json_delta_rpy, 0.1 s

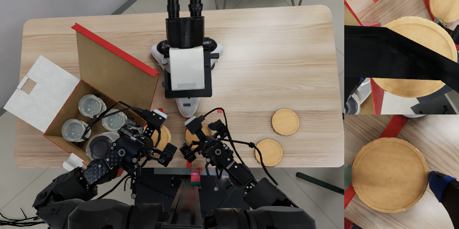R 196 -30 32, 33 26 -91, 60 -80 -1, 93. L 178 101 161, 20 -20 -96, -51 -86 7, 94. Camera 143 -4 926, 14 7 -99, 1 -100 -7

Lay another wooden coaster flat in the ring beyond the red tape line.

{"right": {"position": {"x": 8.0, "y": -12.7, "z": 0.5}, "rotation": {"roll": 0.0, "pitch": -0.2, "yaw": -1.8}, "grip": 0.83}, "left": {"position": {"x": -1.8, "y": -9.2, "z": -8.3}, "rotation": {"roll": 0.5, "pitch": -0.2, "yaw": -0.7}, "grip": 0.83}}
